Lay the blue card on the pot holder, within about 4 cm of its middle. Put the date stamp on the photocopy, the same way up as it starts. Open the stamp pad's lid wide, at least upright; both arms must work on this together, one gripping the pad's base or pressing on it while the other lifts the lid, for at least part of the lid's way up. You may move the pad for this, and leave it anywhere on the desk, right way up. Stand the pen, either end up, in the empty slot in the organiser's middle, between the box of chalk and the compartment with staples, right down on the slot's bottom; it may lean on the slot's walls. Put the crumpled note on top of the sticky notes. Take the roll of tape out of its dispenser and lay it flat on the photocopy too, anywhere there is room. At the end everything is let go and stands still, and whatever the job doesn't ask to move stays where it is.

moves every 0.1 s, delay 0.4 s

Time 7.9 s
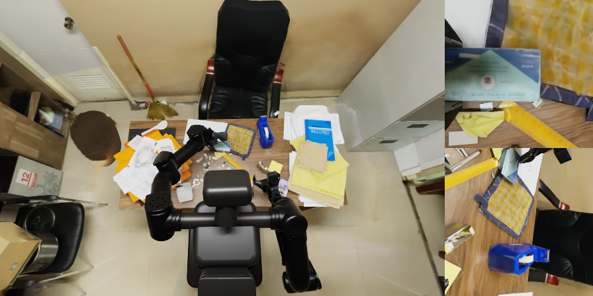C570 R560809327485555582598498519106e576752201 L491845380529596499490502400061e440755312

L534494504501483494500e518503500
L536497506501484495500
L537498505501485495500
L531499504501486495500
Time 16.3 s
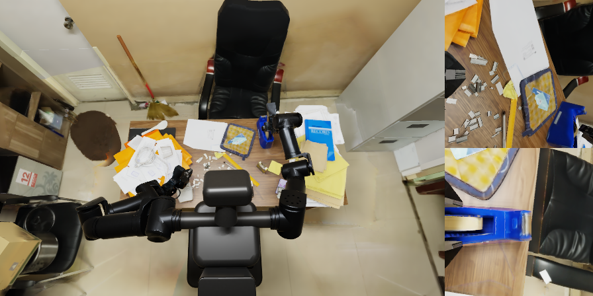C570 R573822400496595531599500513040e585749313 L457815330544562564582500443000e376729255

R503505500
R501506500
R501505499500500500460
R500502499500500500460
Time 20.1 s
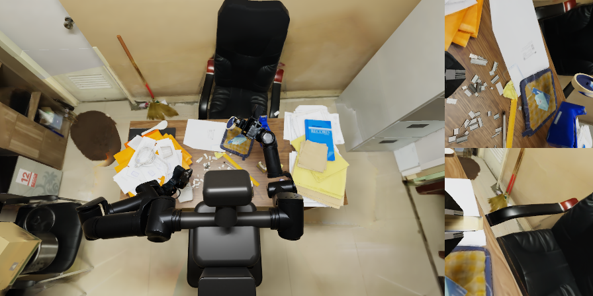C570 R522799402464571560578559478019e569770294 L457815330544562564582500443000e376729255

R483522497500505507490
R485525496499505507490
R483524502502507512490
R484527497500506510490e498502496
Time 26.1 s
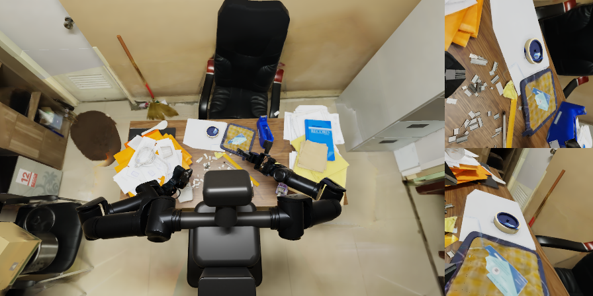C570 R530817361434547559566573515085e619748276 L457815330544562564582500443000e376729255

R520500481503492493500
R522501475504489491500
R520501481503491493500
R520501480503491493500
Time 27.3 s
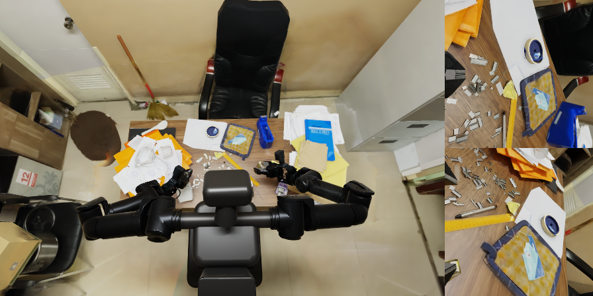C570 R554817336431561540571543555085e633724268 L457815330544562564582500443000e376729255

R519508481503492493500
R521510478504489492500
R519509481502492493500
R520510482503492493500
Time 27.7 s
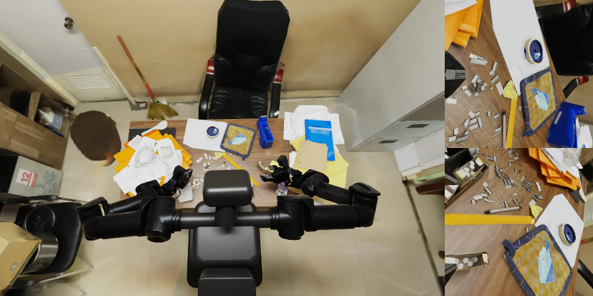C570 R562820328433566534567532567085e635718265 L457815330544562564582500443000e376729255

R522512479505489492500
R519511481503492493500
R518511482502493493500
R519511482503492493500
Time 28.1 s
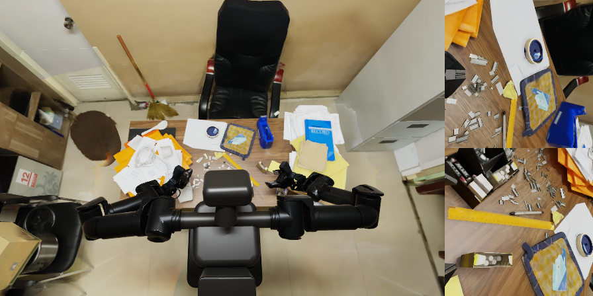C570 R569823320436571529560522577085e636715264 L457815330544562564582500443000e376729255

R519511482503492493500
R512506489502496496500
R509504492501497497500
R510505492502496496500
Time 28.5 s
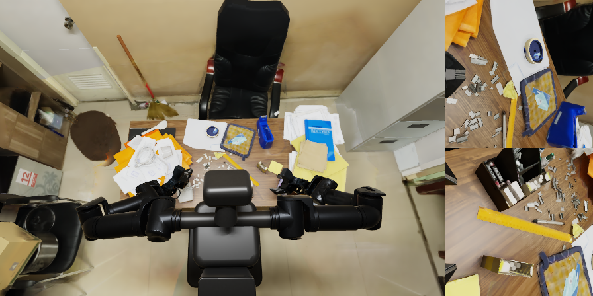C570 R577827313440576525550511586085e636712263 L457815330544562564582500443000e376729255

R510505492502496496500
R508505492501497497500
R507504494501498498500
R506503495501498498500
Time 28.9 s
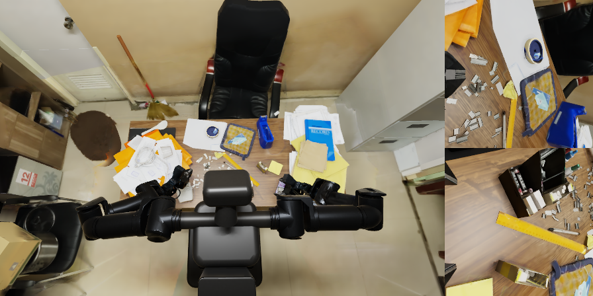C570 R581830308443579523544505590085e637711262 L457815330544562564582500443000e376729255

R506503495501498498500
R506503496501498498500
R506503495500498498500
R504501497
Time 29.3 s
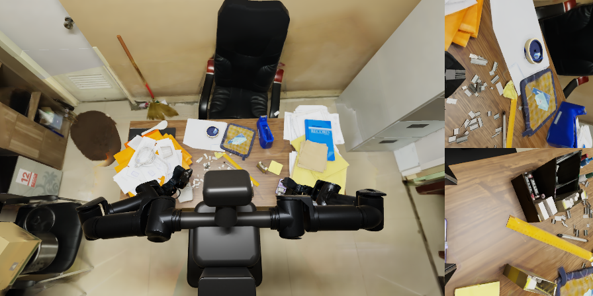C570 R584832305445581522540502592085e637711262 L457815330544562564582500443000e376729255

R502500499
hold
hold
hold
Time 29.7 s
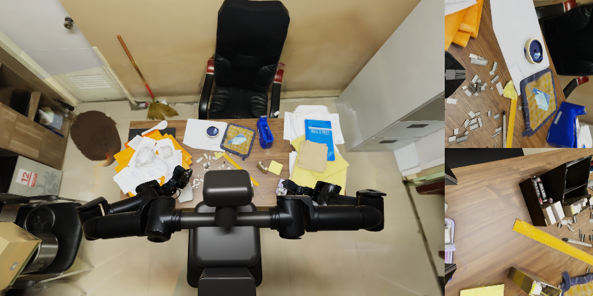C570 R586833303446582521537500593085e637711261 L457815330544562564582500443000e376729255

R501510499500499500500
R500518499
R498519498500499500500
R497515499
R498512500
R498510500500499500500
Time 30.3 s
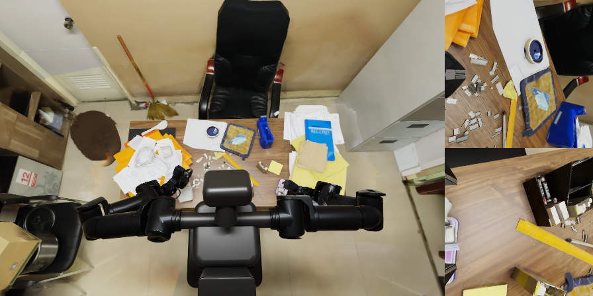C570 R587835303447582521536499593085e636712262 L457815330544562564582500443000e376729255

R498508499
R498508500
R499505500
R498505499
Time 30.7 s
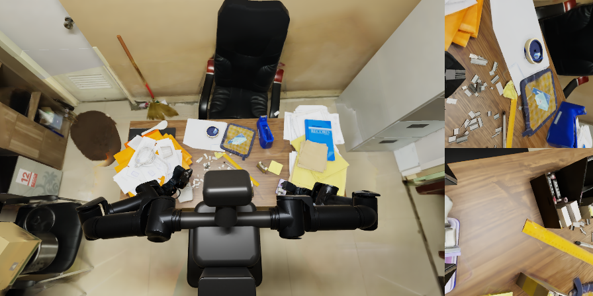C570 R587841303447582521535499594085e636718262 L457815330544562564582500443000e376729255

R499506499
R498506500
R499503500500500501460
R498501500500500501460
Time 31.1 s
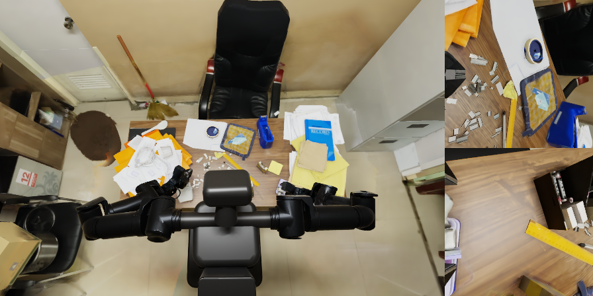C570 R587843303447582520535499594085e635720262 L457815330544562564582500443000e376729255

R499501500500500500460
R499501500500500500460
R499501500500500500460
R499501500500500500460
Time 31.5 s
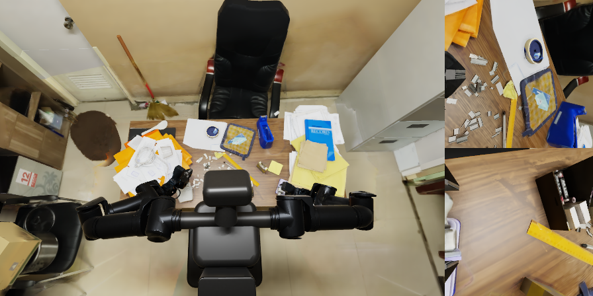C570 R586845303446582520535499594073e635722262 L457815330544562564582500443000e376729255

hold
hold
hold
hold
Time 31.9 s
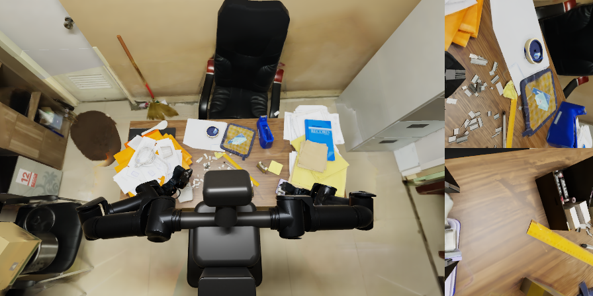C570 R586845303446582520535499594070e635721262 L457815330544562564582500443000e376729255

R497487501
R493474502500501500490
R490456508500503501490
R489446512501505501490
R479452522502505501490
R470463527501505501490
R465477530502503502490
R468489528502502501490
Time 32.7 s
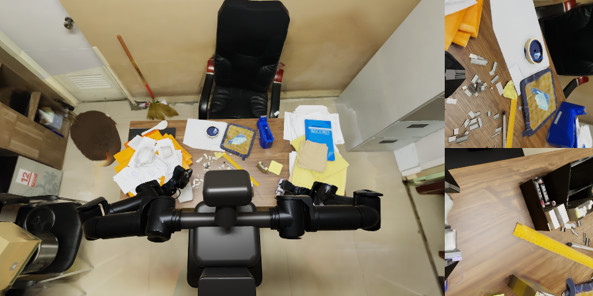C570 R583834303447582521538501593070e636713262 L457815330544562564582500443000e376729255

R468496527502503501490
R476495519502502502490
R476495519
R474497522501502501490
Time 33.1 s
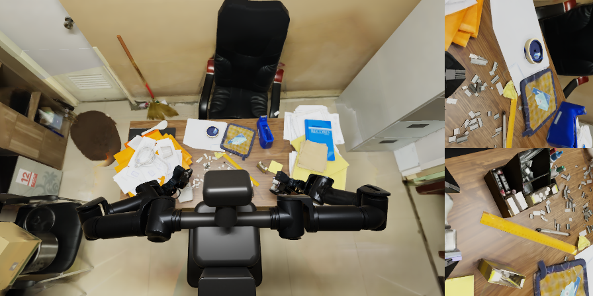C570 R573823312448582524544501590070e637708262 L457815330544562564582500443000e376729255

R466495528502503502490
R477495519
R476494519502501502490
R474497522501503501490
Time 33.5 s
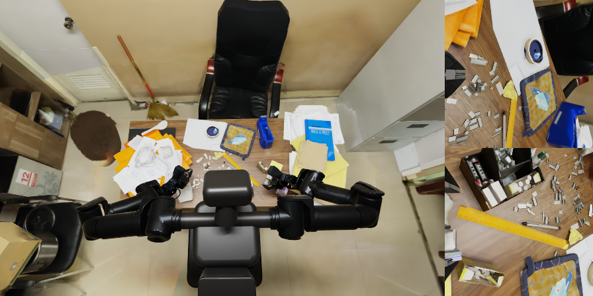C570 R563823319449582526547501588070e636715265 L457815330544562564582500443000e376729255

R467495527502503502490
R478495520
R478495520501502502490e489523507
R475498523500503501490e484529510
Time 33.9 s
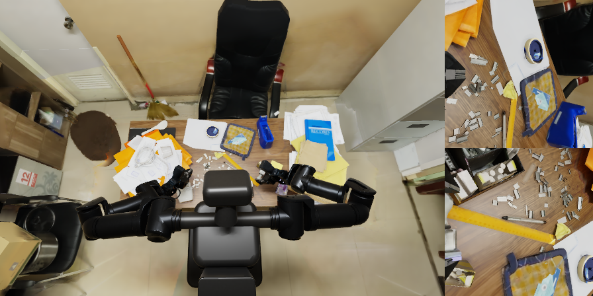C570 R553823327449581528550501587070e633724269 L457815330544562564582500443000e376729255

R467496524501503502490
R478497516
R478495520502502502490
R476497523501503501490
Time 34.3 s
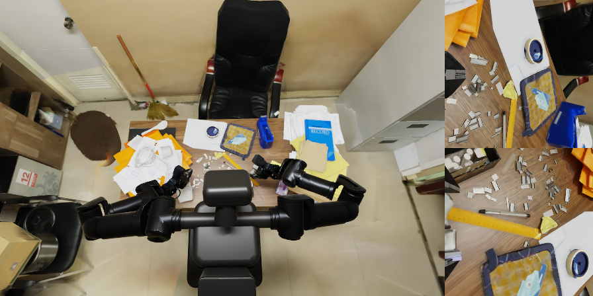C570 R544822335450581530553501585070e629734274 L457815330544562564582500443000e376729255

R468495526501503501490
R478495520
R478495519501502502490
R476497522501503501490
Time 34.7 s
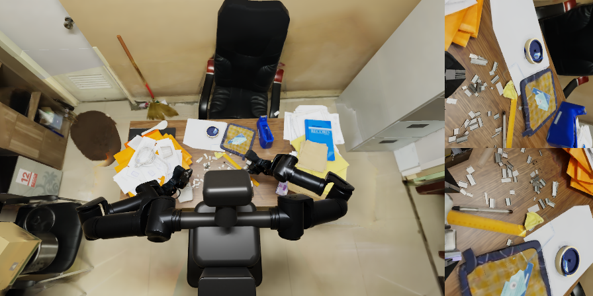C570 R535823342450581532556502583070e622743279 L457815330544562564582500443000e376729255

R469495526501503502490
R478495519
R479495519501502501490e478513510
R476497522501503500490e472515512
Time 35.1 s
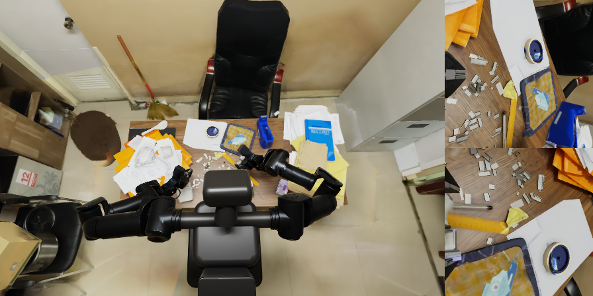C570 R525823349451580534559502581070e614750285 L457815330544562564582500443000e376729255

R468496524501504502490
R479496517501502502490
R479495519501502501490
R475497523501503500490
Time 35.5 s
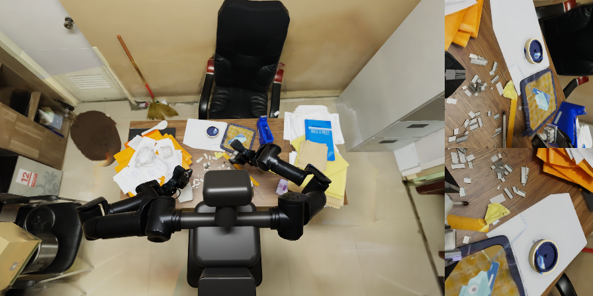C570 R516822357452580536561502579070e604756291 L457815330544562564582500443000e376729255

R468495525501503502490
R479496517
R480497517501502501490
R476498522501503500490
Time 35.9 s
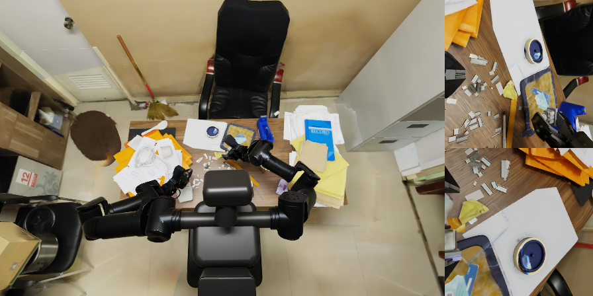C570 R506822364453580538564502577070e594760296 L457815330544562564582500443000e376729255

R469496524501503501490
R479495517
R481504516501503501490
R479513520500504501490
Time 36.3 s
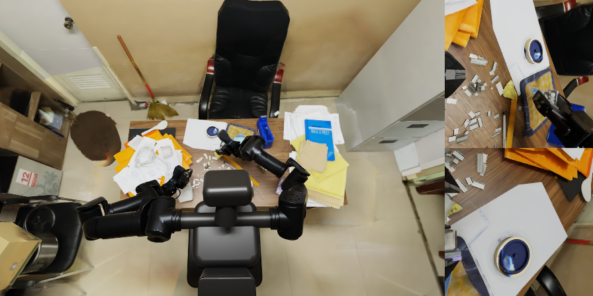C570 R497823371453579540567502574070e584761301 L457815330544562564582500443000e376729255

R473516519500504501490
R483507513
R491515506500501501490
R495525507500502501490
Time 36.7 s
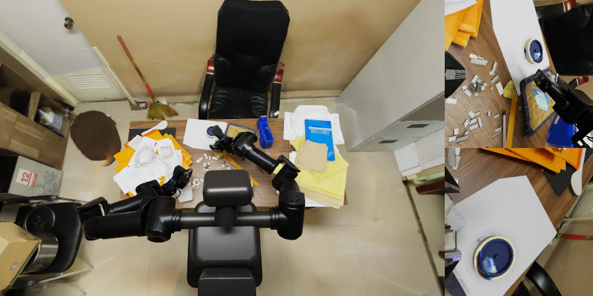C570 R488824379455579542570502571070e573761305 L457815330544562564582500443000e376729255

R496529505500503500490
R494523503
R496519501500502501490
R498515501
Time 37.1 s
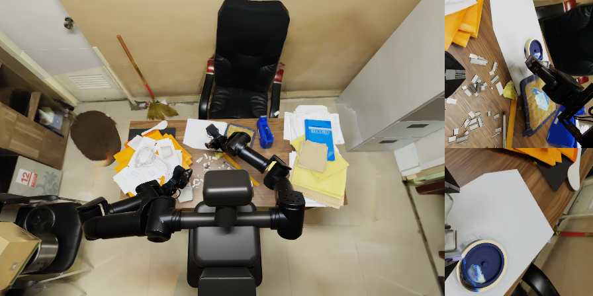C570 R482831384455578544572503569070e563761307 L457815330544562564582500443000e376729255

R498513501e494495505
R498510501e496494506
R502505506
R500503505
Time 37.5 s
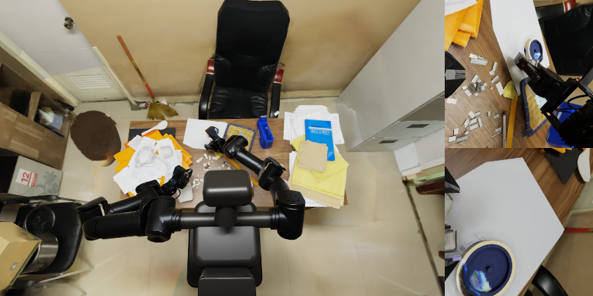C570 R481840385457578545575503567070e558761307 L457815330544562564582500443000e376729255

R499504503
R499504502
R500504503
R500502503
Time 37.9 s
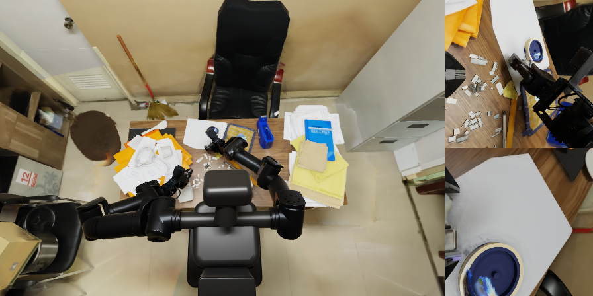C570 R480845385457578545575503566070e555760308 L457815330544562564582500443000e376729255

R501502501500501500516
R501501500500501500516
R501501500500501500513
hold
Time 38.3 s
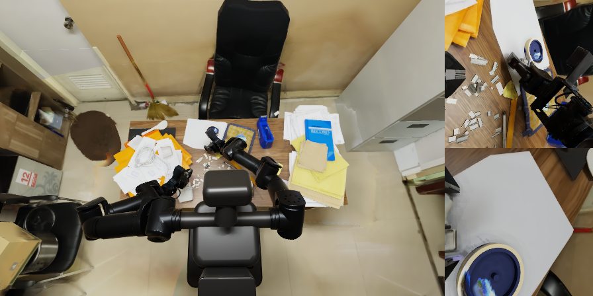C570 R480846385456578545575503566070e553760308 L457815330544562564582500443000e376729255

Re502497504
Re502497504
R504499504
R502499503
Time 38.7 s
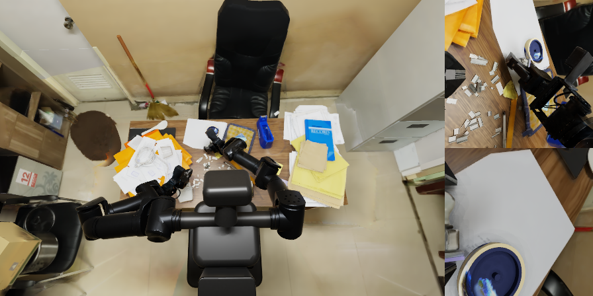C570 R480847385457578546575503566085e553760308 L457815330544562564582500443000e376729255

hold
hold
hold
hold
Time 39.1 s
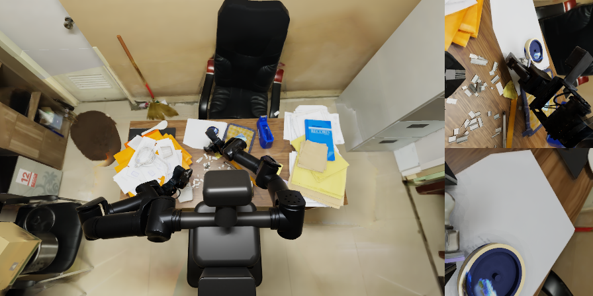C570 R480847385457578546575503566085e553759308 L457815330544562564582500443000e376729255

hold
R505480495
R509459490
R513466485496497496500
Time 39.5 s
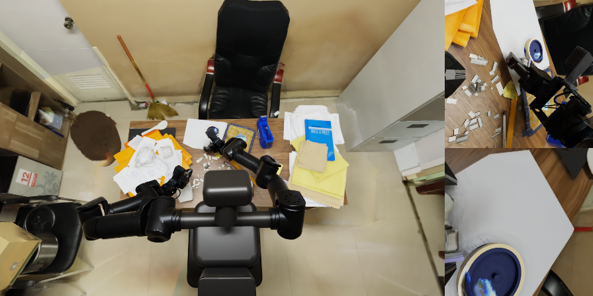C570 R480847385457578546575503566085e554759308 L457815330544562564582500443000e376729255

R516483480492495491500
R518494479491494489460
R519497479492494488460
R521501477491494487460
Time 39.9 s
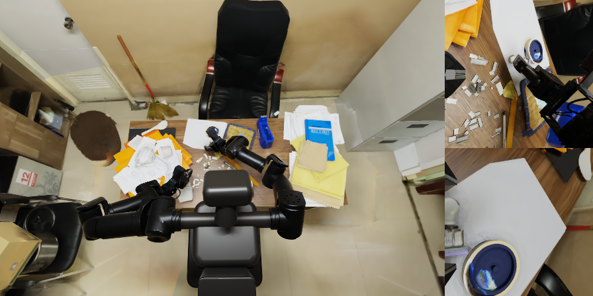C570 R483838382458579544575503566085e562759309 L457815330544562564582500443000e376729255

R519502475490494487462
R518501476490494487474
R517502475490493487486
R509500487495496493500
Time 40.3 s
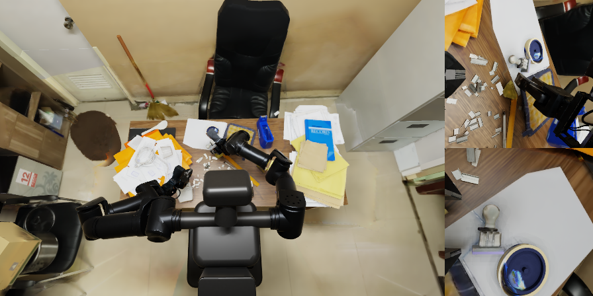C570 R491837372470591529570500571050e565756312 L457815330544562564582500443000e376729255

R508500488495497494500e496489509
R512502483494496492500e494487510
R515501489496496490500
R506500493497497495500
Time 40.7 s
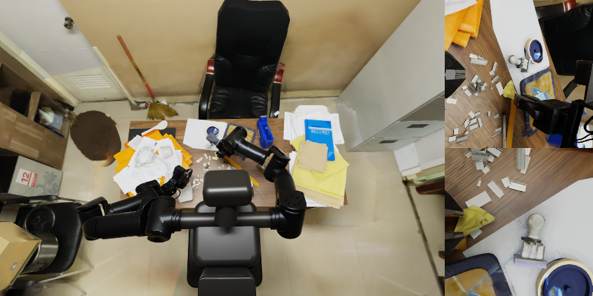C570 R499838362485598514564499577018e562753315 L457815330544562564582500443000e376729255

R503500493497498497500
R506501492497498496500
R505501491497498496500e495488508
R503500492497498497500e496486509
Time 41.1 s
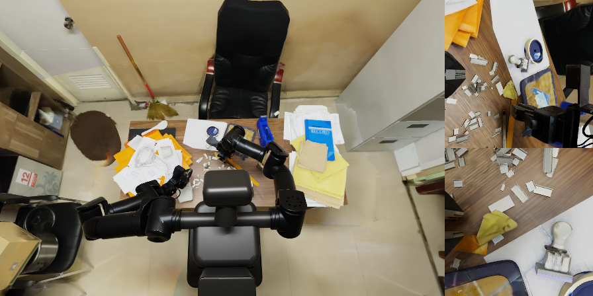C570 R504839356494600506561499580018e561749318 L457815330544562564582500443000e376729255

R508499500499498495500
R505499498498498497500
R502500493498498497500
R504501494498498497500
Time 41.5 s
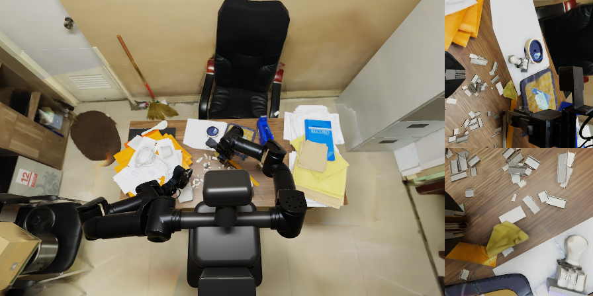C570 R505839352499600500559501581018e559747319 L457815330544562564582500443000e376729255

R500501495e497492505
Re498493505
R502499504
hold
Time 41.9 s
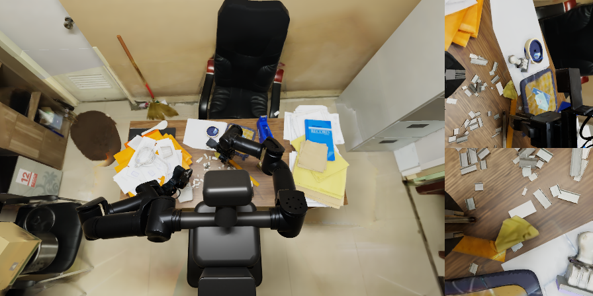C570 R508839351504600498557499582018e558745321 L457815330544562564582500443000e376729255

hold
hold
R499506499
R499512499
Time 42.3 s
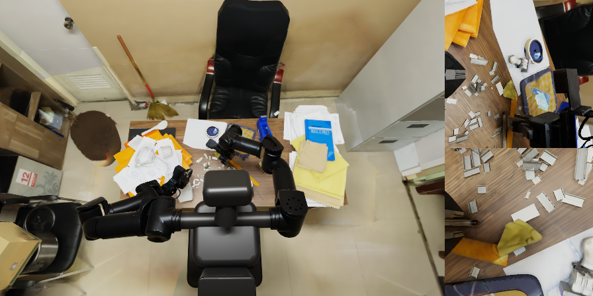C570 R508839350504600497556500583018e557743322 L457815330544562564582500443000e376729255

R499514498
R499512497
R499510497
R499509497500501500500
R499506497
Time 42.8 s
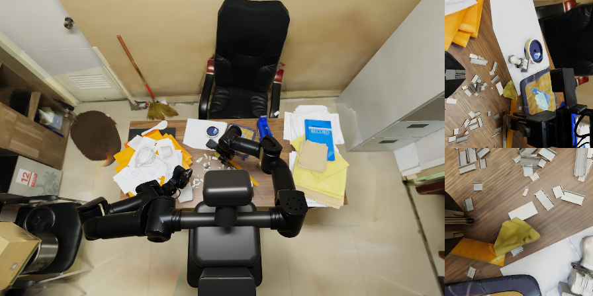C570 R508842351504600498556499583018e556744322 L457815330544562564582500443000e376729255

R500506497e497497502
R499507499e496496502
R503506503
R502503502501500499482
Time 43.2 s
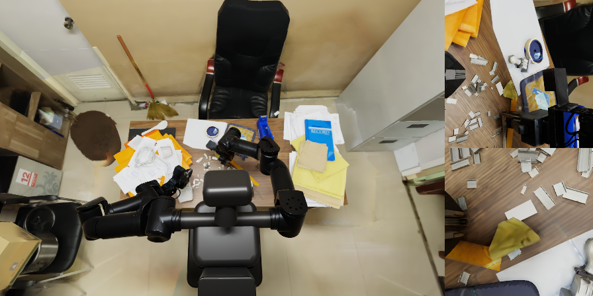C570 R508846351505600498557499582018e554744321 L457815330544562564582500443000e376729255

R502503499500500499482
R503503499500500499490
R504503499500500499494
R504503499500500499494
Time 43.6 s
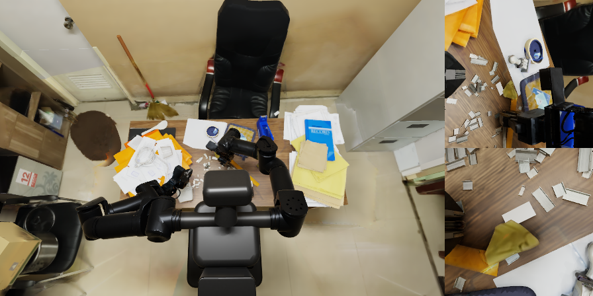C570 R507847350504600497557500582014e553744321 L457815330544562564582500443000e376729255

R503503499500500499494
R503503499
R504503499
R504503499
R503503499
R503503499
